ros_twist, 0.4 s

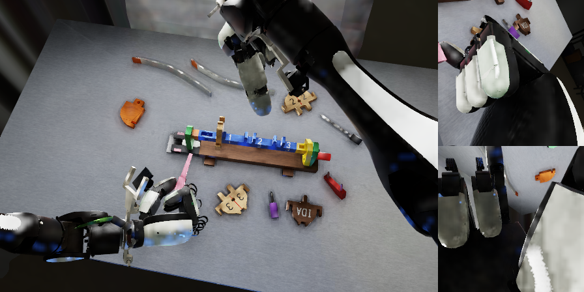R 489 -5 231, -52 3 -85, -84 -19 50, 80, tips 36 127 70, 39 24 82, 24 77 -1, 40 74 -13, 55 71 -26. L 353 127 56, 78 -3 -63, -15 -98 -14, 13, tips 21 -90 81, 23 -53 86, 15 -74 14, 32 -73 3, 49 -72 -7. Camera 152 16 750, 40 6 -92, 14 -99 0

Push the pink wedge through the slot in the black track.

right_twist: {linear: {x: -0.012, y: -0.002, z: -0.004}, angular: {x: -0.03, y: 0.04, z: 0.00}}
right_gripper: {position: 0.094}
right_thumb: {thumb_x: -0.002, thumb_y: 0.013, thumb_z: -0.002}
right_index: {index_x: -0.003, index_y: -0.013, index_z: 0.001}
right_middle: {middle_x: 0.000, middle_y: 0.000, middle_z: 0.000}
right_ring: {ring_x: 0.000, ring_y: 0.000, ring_z: 0.000}
right_little: {little_x: 0.000, little_y: 0.000, little_z: 0.000}
left_twist: {linear: {x: 0.007, y: 0.058, z: -0.088}, angular: {x: -0.30, y: 0.42, z: 0.33}}
left_gripper: {position: 0.000}
left_thumb: {thumb_x: 0.000, thumb_y: 0.000, thumb_z: 0.000}
left_index: {index_x: 0.000, index_y: 0.000, index_z: 0.000}
left_middle: {middle_x: 0.000, middle_y: 0.000, middle_z: 0.000}
left_ring: {ring_x: 0.000, ring_y: 0.000, ring_z: 0.000}
left_little: {little_x: 0.000, little_y: 0.000, little_z: 0.000}
